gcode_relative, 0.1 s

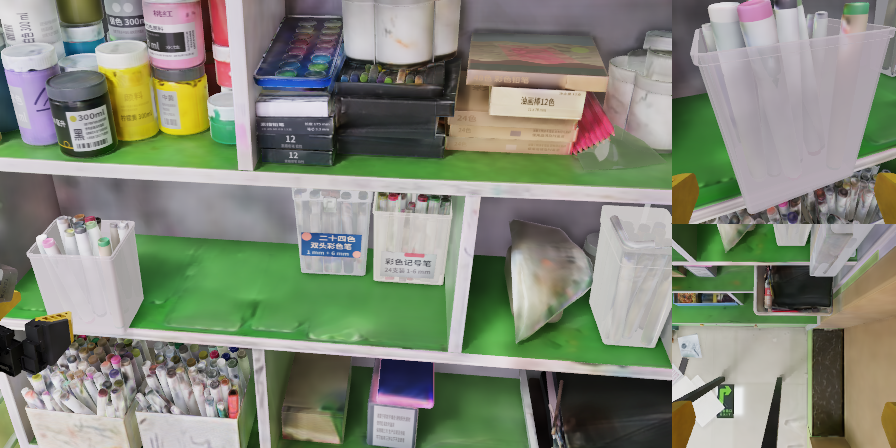R 277 -286 364, 47 -1 -88, 1 -100 1, 94. L 444 492 77, 94 -32 -10, -32 -95 -3, 88. Camera -213 21 624, 86 10 -51, 12 -99 0

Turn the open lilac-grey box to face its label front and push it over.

T2 G91 G1 X1.0 Y2.6 Z-0.7 A0.0 B0.0 C0.0 S87.3
